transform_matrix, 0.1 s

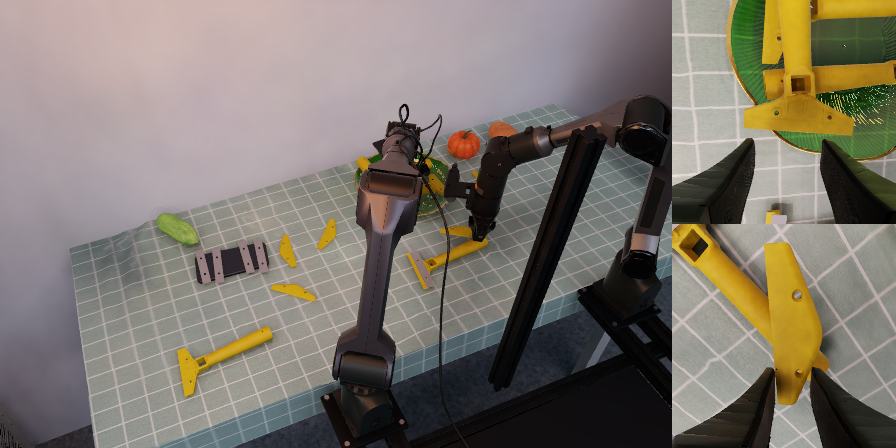R 239 -105 70, 4 -3 -100, 77 -63 5, 23. L 389 22 95, 22 -12 -97, -7 -99 11, 44. Camera -459 557 1016, 64 -29 -71, -42 -91 0
right matrix: 0.632 0.774 0.037 0.239 0.775 -0.631 -0.031 -0.105 0.000 0.048 -0.999 0.070; gripper: 0.023
left matrix: 0.973 -0.067 0.223 0.389 -0.040 -0.992 -0.123 0.022 0.229 0.111 -0.967 0.095; gripper: 0.044

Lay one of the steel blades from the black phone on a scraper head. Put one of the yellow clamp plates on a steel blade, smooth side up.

right matrix: 0.762 0.646 0.030 0.225 0.647 -0.760 -0.057 -0.074 -0.014 0.063 -0.998 0.067; gripper: 0.018
left matrix: 0.974 -0.038 0.224 0.415 -0.010 -0.992 -0.125 0.021 0.227 0.119 -0.967 0.102
